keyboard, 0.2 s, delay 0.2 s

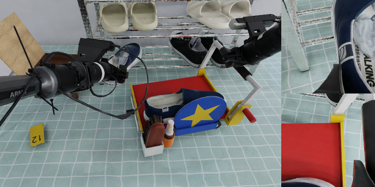R 282 333 448, -11 82 56, 98 -1 20, 26. L -94 381 475, 23 57 79, 96 1 -28, 72. Camera 538, -1 72 69, 100 1 0

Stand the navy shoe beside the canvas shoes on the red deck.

L> d6 r7 s14 i3 e3 j2 x41
